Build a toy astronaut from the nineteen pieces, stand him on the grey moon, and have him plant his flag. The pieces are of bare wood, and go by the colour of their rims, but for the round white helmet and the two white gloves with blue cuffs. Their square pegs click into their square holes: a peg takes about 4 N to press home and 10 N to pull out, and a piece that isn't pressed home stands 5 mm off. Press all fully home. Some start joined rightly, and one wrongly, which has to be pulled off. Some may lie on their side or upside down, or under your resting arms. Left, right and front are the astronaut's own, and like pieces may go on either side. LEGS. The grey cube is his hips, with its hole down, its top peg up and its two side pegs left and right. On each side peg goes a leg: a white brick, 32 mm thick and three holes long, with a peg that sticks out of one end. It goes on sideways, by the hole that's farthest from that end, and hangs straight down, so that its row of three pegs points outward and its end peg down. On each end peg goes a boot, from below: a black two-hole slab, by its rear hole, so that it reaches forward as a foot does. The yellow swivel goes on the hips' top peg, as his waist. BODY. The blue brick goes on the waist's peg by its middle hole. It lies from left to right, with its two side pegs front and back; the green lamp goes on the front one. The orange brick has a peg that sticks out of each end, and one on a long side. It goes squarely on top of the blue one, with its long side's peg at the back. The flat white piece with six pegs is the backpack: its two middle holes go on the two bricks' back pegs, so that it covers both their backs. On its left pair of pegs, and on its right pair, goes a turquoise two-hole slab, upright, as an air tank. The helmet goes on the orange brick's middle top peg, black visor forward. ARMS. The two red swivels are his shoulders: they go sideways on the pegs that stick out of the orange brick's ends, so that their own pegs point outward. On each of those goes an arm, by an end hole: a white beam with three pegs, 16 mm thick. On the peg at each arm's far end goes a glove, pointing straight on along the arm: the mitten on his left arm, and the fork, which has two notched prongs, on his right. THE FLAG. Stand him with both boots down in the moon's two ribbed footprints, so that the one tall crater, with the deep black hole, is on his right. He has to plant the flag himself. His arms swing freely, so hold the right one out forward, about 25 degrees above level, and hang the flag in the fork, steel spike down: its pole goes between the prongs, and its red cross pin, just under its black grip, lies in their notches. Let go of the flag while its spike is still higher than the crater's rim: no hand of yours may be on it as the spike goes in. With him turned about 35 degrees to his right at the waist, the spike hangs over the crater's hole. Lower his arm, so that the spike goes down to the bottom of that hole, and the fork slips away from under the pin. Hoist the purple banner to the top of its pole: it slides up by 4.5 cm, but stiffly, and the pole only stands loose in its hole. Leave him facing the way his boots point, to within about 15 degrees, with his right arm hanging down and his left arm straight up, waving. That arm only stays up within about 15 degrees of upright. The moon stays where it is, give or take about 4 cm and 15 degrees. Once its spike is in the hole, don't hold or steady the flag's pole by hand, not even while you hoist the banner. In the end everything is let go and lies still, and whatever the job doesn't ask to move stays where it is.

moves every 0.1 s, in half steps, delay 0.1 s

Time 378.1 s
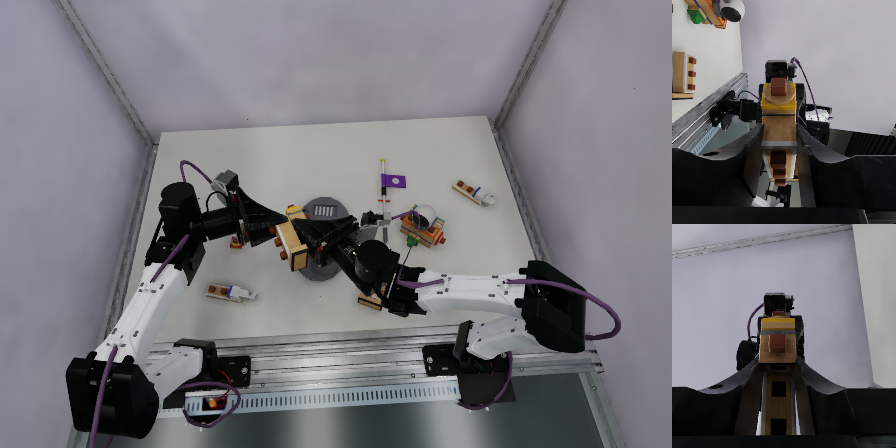C560 R480672352438500578490599491031 L474671353592513536511401508031

R503502504
R503502504
R509504509500506500490 L498498499
R513504514502508501490 L497496496500502500490
R516506517502510501490 L496496495
R519508519502510501490 L495496493
R522508518502510501490 L492494494499502497490
R522508518502512501490 L492494494
R520510517500510500490 L494496495
R519510516498508499490 L494498495500502500490
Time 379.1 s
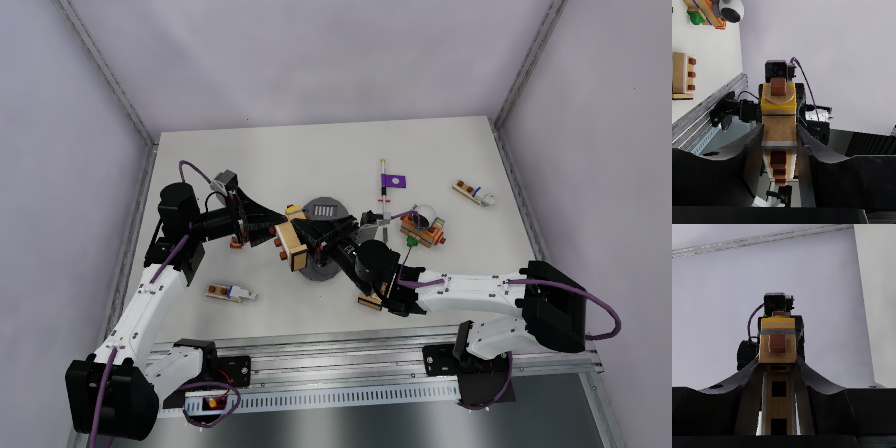C560 R480672352437500578489599491031 L473671352592512537511401507031

R519510516498508499490 L494498495
R519510516498510499490 L494498495
R519512516499510497490 L496498495
R520512517499510497490 L495498497
R520512517499512497490 L496498498
